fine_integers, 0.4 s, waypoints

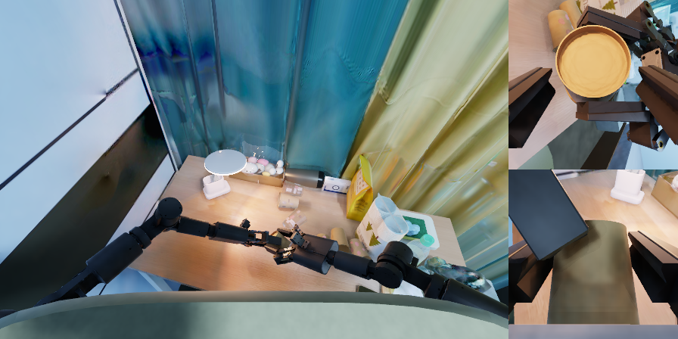R 472 -70 196, 50 68 -53, 81 -59 1, 58. L 459 -65 199, 1 -91 -42, -29 -41 86, 67. Base. Camera 119 1 935, 66 -1 -75, 0 -100 1
47201,-6987,19627,-21597,-11013,-12005,5781,45903,-6522,19913,19915,-2943,1995,6708,0,0,0

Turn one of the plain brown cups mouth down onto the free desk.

47200,-6985,19628,-21597,-11012,-12004,5656,46042,-7223,19418,19960,-2968,2013,5985,0,0,0
